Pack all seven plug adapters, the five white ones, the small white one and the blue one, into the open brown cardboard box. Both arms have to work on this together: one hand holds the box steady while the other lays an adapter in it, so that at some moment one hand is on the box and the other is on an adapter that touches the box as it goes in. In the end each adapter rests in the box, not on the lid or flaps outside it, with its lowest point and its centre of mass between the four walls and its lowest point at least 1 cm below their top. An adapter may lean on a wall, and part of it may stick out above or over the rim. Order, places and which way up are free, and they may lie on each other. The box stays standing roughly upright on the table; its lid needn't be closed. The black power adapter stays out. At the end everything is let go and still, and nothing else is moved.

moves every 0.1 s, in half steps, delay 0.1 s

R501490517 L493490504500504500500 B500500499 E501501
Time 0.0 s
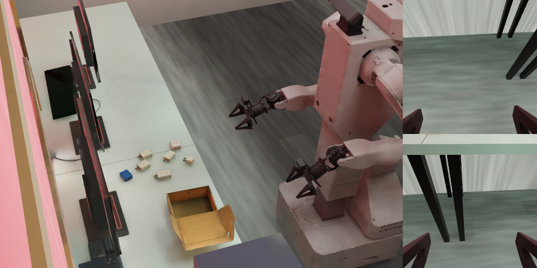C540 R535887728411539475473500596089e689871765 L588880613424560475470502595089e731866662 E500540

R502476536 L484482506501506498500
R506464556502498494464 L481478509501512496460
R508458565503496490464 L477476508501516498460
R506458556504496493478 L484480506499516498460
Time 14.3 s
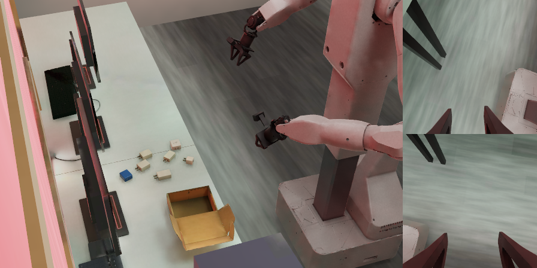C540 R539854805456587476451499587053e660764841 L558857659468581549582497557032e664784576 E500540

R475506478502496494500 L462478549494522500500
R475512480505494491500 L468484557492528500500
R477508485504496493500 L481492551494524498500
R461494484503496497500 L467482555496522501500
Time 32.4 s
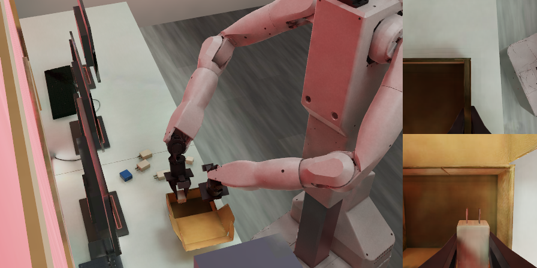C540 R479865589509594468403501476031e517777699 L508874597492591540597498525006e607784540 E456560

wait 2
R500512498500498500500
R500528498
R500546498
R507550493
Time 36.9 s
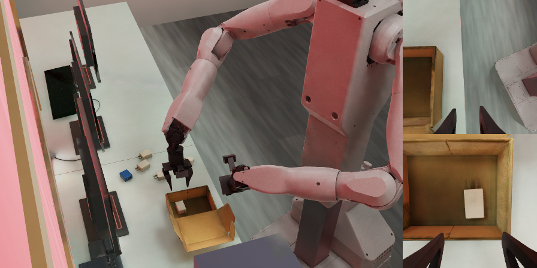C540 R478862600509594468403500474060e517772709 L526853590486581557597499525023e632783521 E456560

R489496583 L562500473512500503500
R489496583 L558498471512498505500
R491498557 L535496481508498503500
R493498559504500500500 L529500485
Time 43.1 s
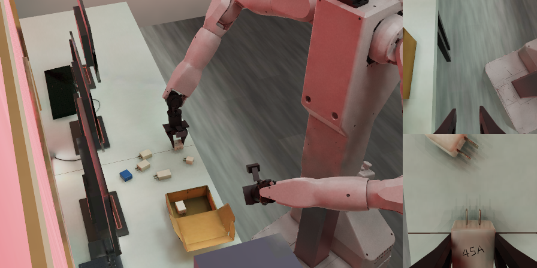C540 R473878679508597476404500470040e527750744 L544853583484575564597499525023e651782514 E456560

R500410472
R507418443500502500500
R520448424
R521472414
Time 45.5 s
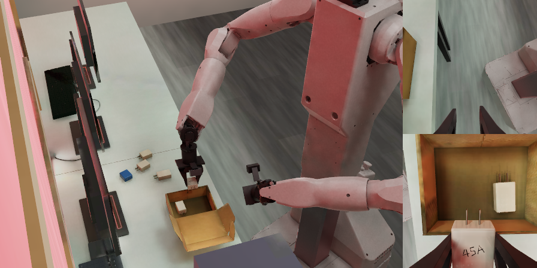C540 R490862602507596472403500475040e524776714 L544853583484575564597499525023e651782514 E456560

R505500467
R506502473
R504504480
R505506484
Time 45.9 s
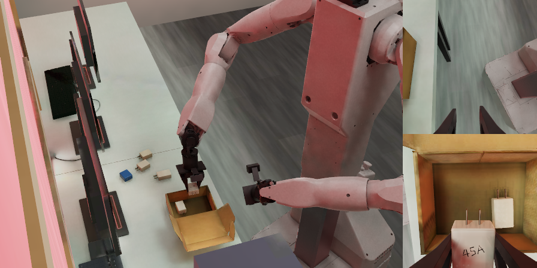C540 R490863596507596472403500475040e524779709 L544853583484575564597499525023e651782514 E456560

R505506486
R505506486
R505506484
R503502488
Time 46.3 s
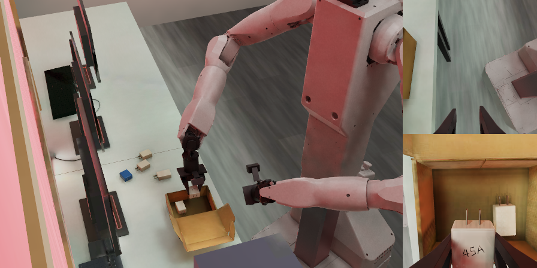C540 R491864594507596472403500475040e524780706 L544853583484575564597499525023e651782514 E456560

R501498492
R500498498
R500498498
hold
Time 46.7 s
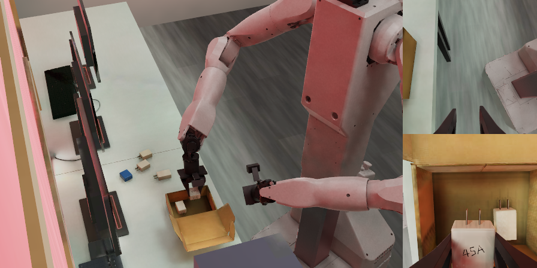C540 R492865593508596472403500475040e524781705 L544853583484575564597499525023e651782514 E456560

hold
R500514498
R500528496498498500500
R502546498
R504556500
R504552500
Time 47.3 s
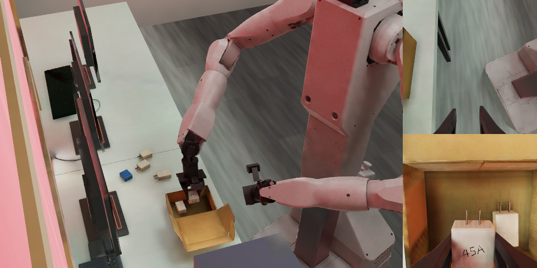C540 R490871592507596471403499475040e525783703 L544853583484575564597499525023e651782514 E456560

R506544499
R506530499
R506520499
R496510498
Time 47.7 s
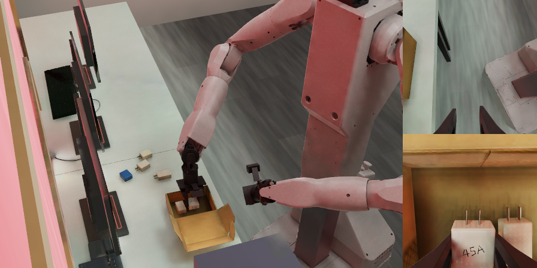C540 R491878592507596471403500475040e527786700 L544853583484575564597499525023e651782514 E456560

R490506499
R482502496
R475498492
R469496489
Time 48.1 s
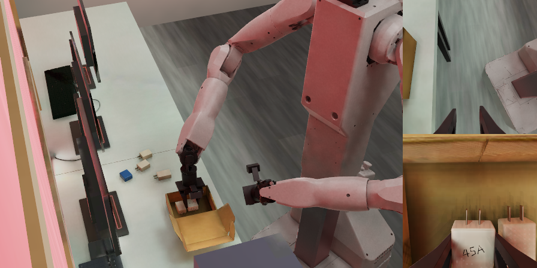C540 R489881592508596472403501475040e527786698 L544853583484575564597499525023e651782514 E456560

R471496488
R481502492
R492506495
R500506498498500498514
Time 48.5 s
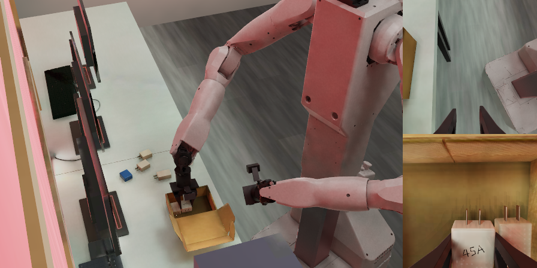C540 R484881591507596472403500475040e526786695 L544853583484575564597499525023e651782514 E456560

R504504500498500498508
hold
hold
hold
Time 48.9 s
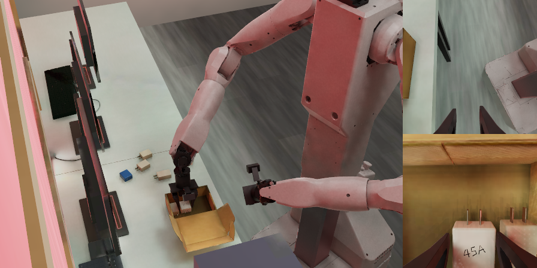C540 R483881590508595471403500474048e526786695 L544853583484575564597499525023e651782514 E456560

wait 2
R502490500
R502482502
R502466502
R500454502
R491438509
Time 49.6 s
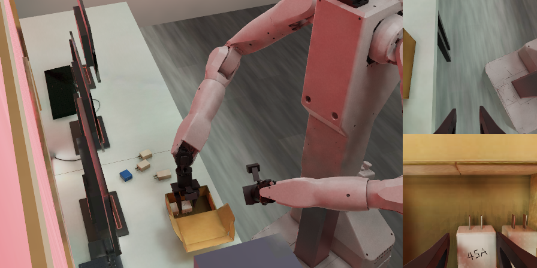C540 R485878588508595470404500474048e525785696 L544853583484575564597499525023e651782514 E456560

R487428511
R472428524498510502515
R455430540498520500515
R440452555496528500509
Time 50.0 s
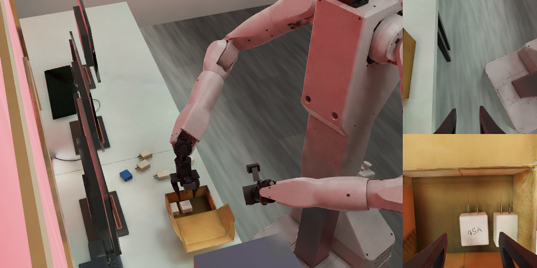C540 R483865590507595468403500478058e523782701 L544853583484575564597499525023e651782514 E456560

R443482567498532500500
R469504555500522498500
R476510552500522496500
R460502552496528498500
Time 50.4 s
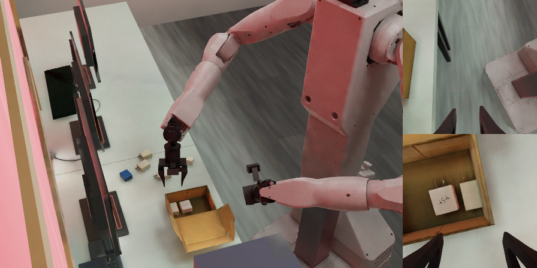C540 R472860600500594465400499497062e524779709 L544853583484575564597499525023e651782514 E456560

R460500544498524500500
R466504547498524498500
R458504552496530498500
R464504547498526500500
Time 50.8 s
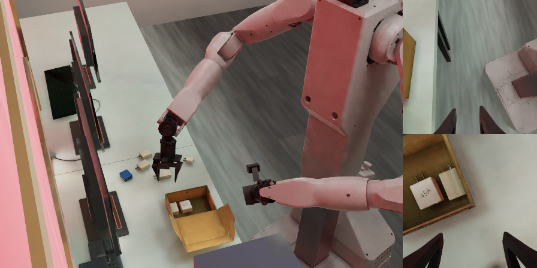C540 R464859607494592462401500515062e528781713 L544853583484575564597499525023e651782514 E456560

R466508549500524500500
R460504550496528498500
R464502543496524500500
R466506545498524500500
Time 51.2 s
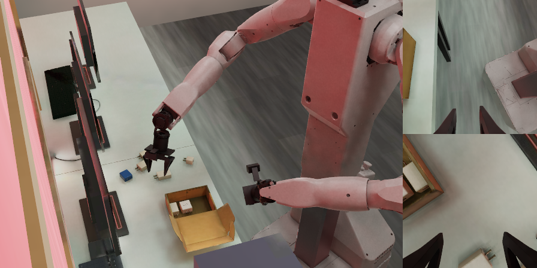C540 R454859617485591461406499534062e531782716 L544853583484575564597499525023e651782514 E456560

R464506545496528498500e513500513
R473506536496524498500e509498511
R464502543498524500500
R452496550496530502500
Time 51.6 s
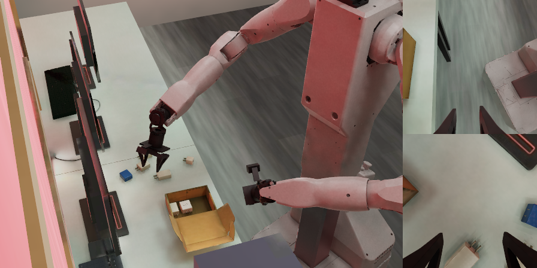C540 R447861624478590462413500549062e534783718 L544853583484575564597499525023e651782514 E456560

R458496544496526502500
R467512539498524500500
R467522535496528498500e505506492
R470518529496524500500e499500494
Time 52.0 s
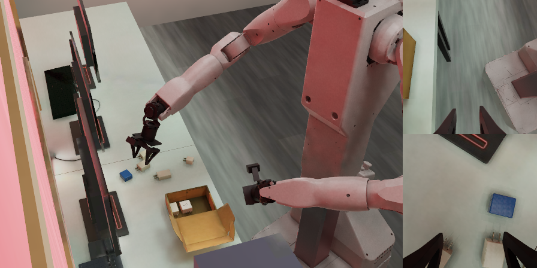C540 R437860634469588465424499565062e536785718 L544853583484575564597499525023e651782514 E456560

R464516523498518502500
R457518518498516504500
R457520512498516502500
R472516498496512500500
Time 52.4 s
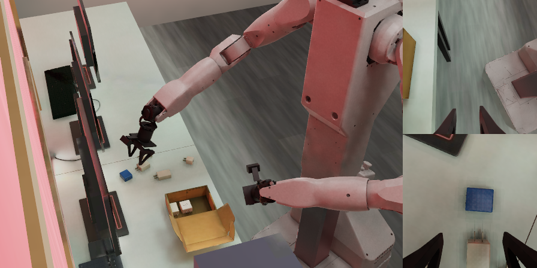C540 R430866640463588470434498575062e537787715 L544853583484575564597499525023e651782514 E456560

R482506496496508500500
R487508493e487492491
R486508495500504500500e481488494
R484506495
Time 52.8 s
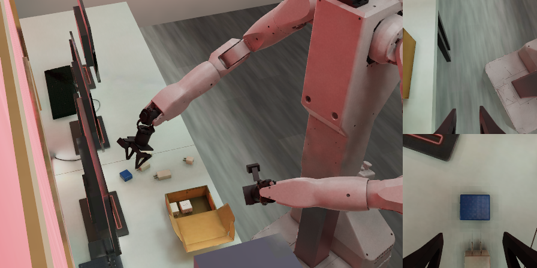C540 R428870639462588470438501579062e536788711 L544853583484575564597499525023e651782514 E456560

R480498500
R482500500
R486504495498502502500
R490506495
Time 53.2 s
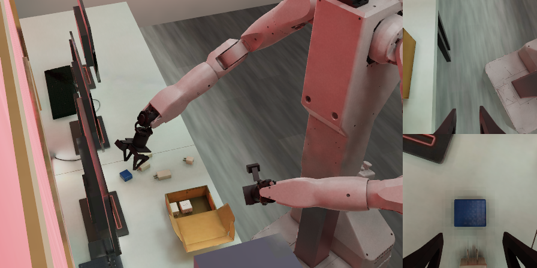C540 R425871640461587471440500580062e534787709 L544853583484575564597499525023e651782514 E456560

R498502494
R499498492e492492501
R498494494
R496492498
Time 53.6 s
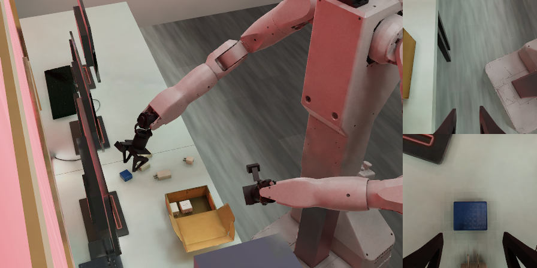C540 R426873638461587470439500580062e533788708 L544853583484575564597499525023e651782514 E456560

R492490505
R492490505
R496492502
R498494500
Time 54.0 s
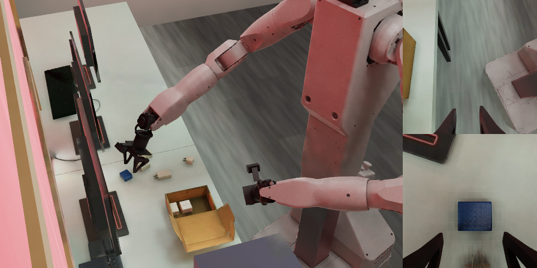C540 R426873638461587470439501579062e533787708 L544853583484575564597499525023e651782514 E456560

R498496500
hold
hold
hold
hold
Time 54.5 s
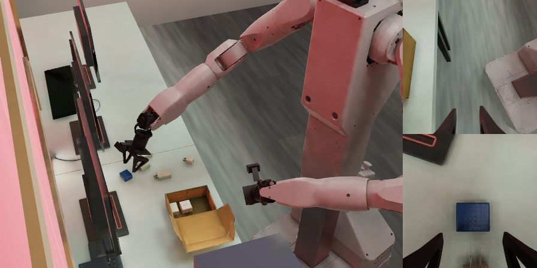C540 R425873638461587470439500580062e532787707 L544853583484575564597499525023e651782514 E456560

hold
R491510493
R483522487
R479528484
R486530473500500500500
R494530474
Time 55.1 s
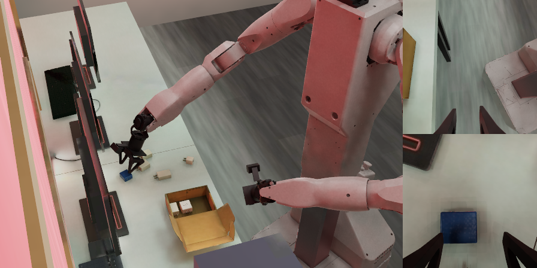C540 R420876639460587472440498580062e530787703 L544853583484575564597499525023e651782514 E456560

R494526478
R501524488
R505520492
R514520495502500496495
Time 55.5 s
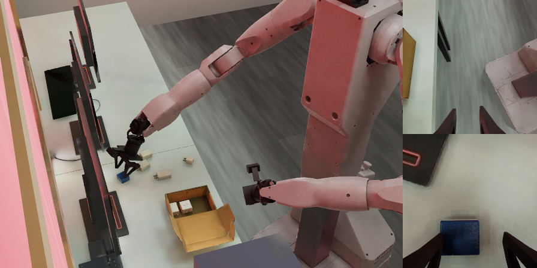C540 R416878635458586470440499580062e527787697 L544853583484575564597499525023e651782514 E456560

R516520497502500496495
R520520498502500496490
R518518500504500496490
R518518502504500498490
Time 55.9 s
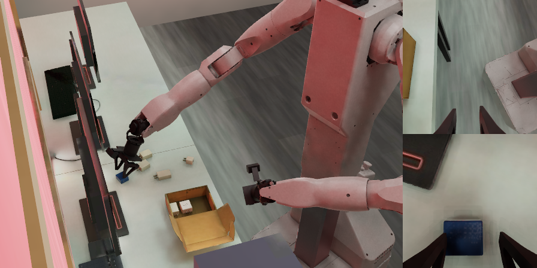C540 R416878634459586469440500580052e527787695 L544853583484575564597499525023e651782514 E456560

R517518507504500498490
R515518507504500498490
R513518509504500498490
R513518511504500498490
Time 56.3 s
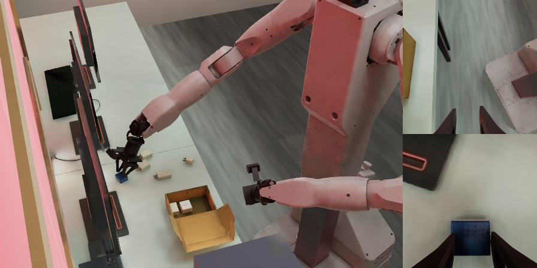C540 R416878633459585468440501580036e527787695 L544853583484575564597499525023e651782514 E456560

R513518511506500498490
R513518513506500498490
R513518513506500498490
R513516515504500498490
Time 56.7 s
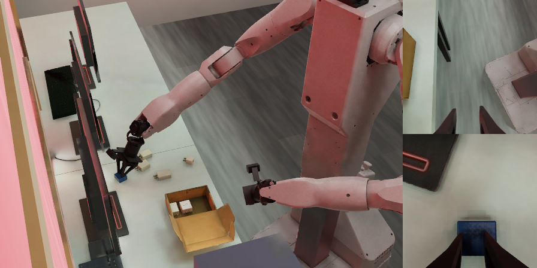C540 R416878632458585468440501580020e527787695 L544853583484575564597499525023e651782514 E456560

R513516515504500498491
R513518515506500496493
R511516515506500496495
R511516517506502498495
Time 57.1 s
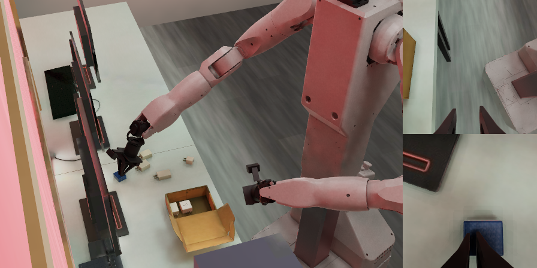C540 R416878632459585468439501580005e527787695 L544853583484575564597499525023e651782514 E456560

R511516517
R511518515
R513516513
R513516513
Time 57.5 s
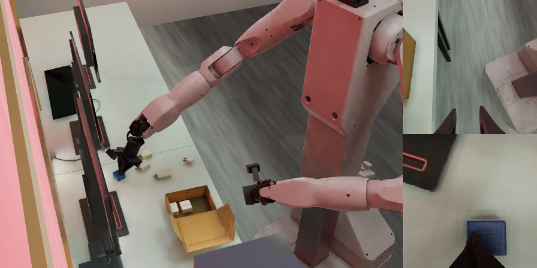C540 R416878633458585469440500580000e527787695 L544853583484575564597499525023e651782514 E456560

R513498513
R513480513
R518450504500496496500
R514420497498492498500
R524404478498482502500
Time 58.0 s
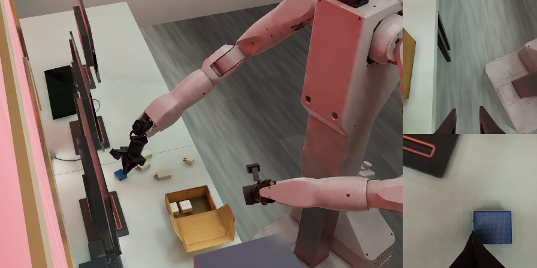C540 R422876633462588471438499579000e529787700 L544853583484575564597499525023e651782514 E456560

R543406464498472502500
R558434451496468502500e487460559
R560462455498468500500e486464545
R553482467500474500500
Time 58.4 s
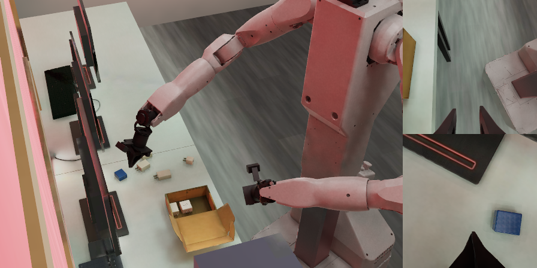C540 R430862626467588465426499567000e528782711 L544853583484575564597499525023e651782514 E456560

R543476462498476502500
R554478451498472500500
R552484455498474500500
R548480456496474502500
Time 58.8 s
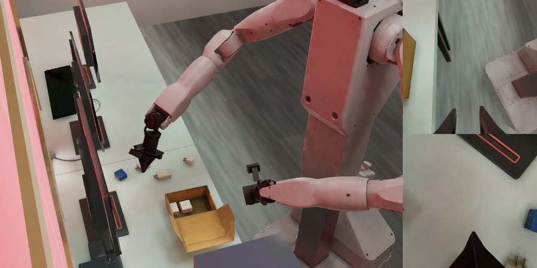C540 R443863620476589461415500553000e528779715 L544853583484575564597499525023e651782514 E456560

R548478452496472502500e483476507
R544476454496474500500e480476504
R542474452498474500500
R544472450496474502500
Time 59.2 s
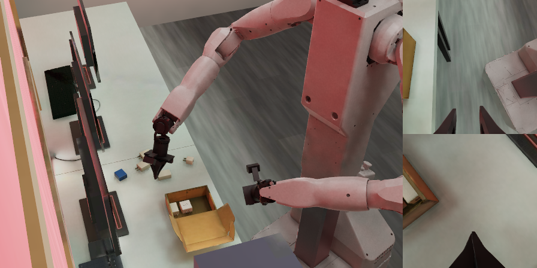C540 R455864613484589458407501536000e526777716 L544853583484575564597499525023e651782514 E456560

R544474450496474502500
R552480451496474500500
R556482451498472500500
R548478452496474500500
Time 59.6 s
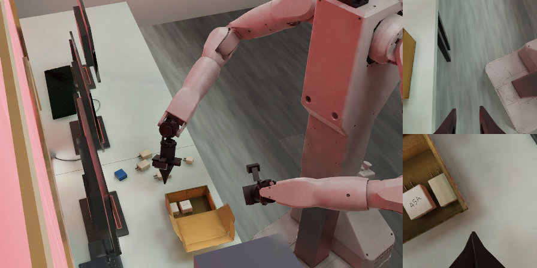C540 R465863605492589456402500519000e524776715 L544853583484575564597499525023e651782514 E456560

R548476448496474500500
R552478447496474502500
R552478447496474500500
R558480447496472498500
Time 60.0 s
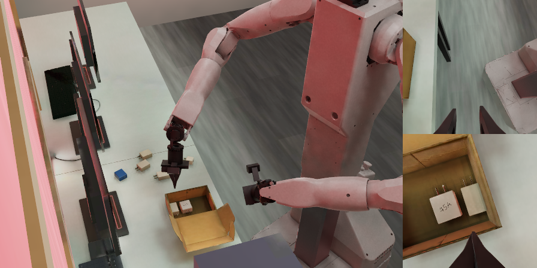C540 R475863599499590456400500502000e522775713 L544853583484575564597499525023e651782514 E456560

R559482443496472500500
R555480443496474500500
R552482445496480498500
R544484452496484500500
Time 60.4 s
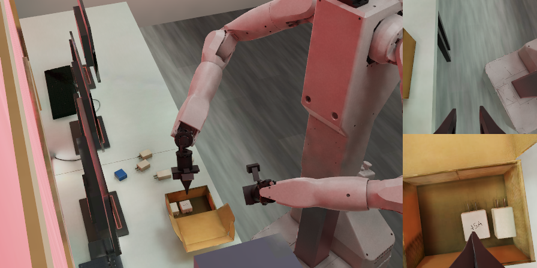C540 R486863591507590457401500485000e521776709 L544853583484575564597499525023e651782514 E456560

R541484458496486500500
R537486465496488498500
R528486470496492498500
R520488474496494498500
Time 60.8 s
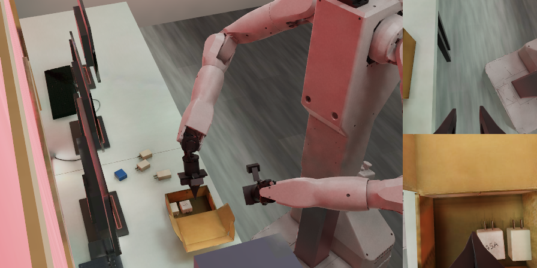C540 R493863586510590457403500477000e521777706 L544853583484575564597499525023e651782514 E456560

R516490477
R516494479
R514494481
R515496483
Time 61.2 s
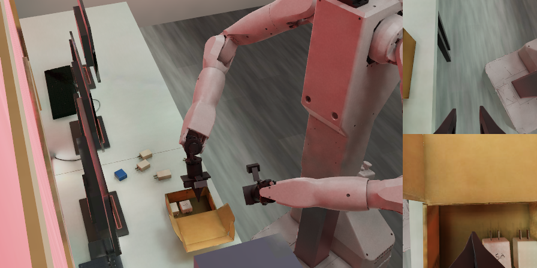C540 R496864583512589456403501476000e521779704 L544853583484575564597499525023e651782514 E456560

R513496485
R511494485
R509492487
R503490492
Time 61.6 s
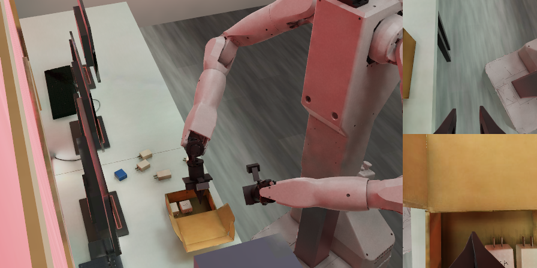C540 R498864581512589456403500475000e522780703 L544853583484575564597499525023e651782514 E456560

R501490494
R501490494
R501490494
R500492496
R500494498
R502496498
R502496498
R502496498
R500496498
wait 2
R491488509500500500540
R479478518500502500540
R461478535500508502540
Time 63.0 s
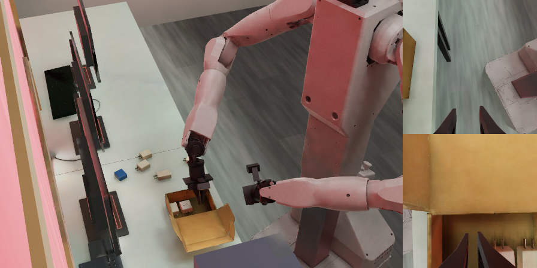C540 R498864581512589456403501475020e521779703 L544853583484575564597499525023e651782514 E456560

R436482552500516502535
R442490549502514502522
R452502554504520500510
R450502552502526500500
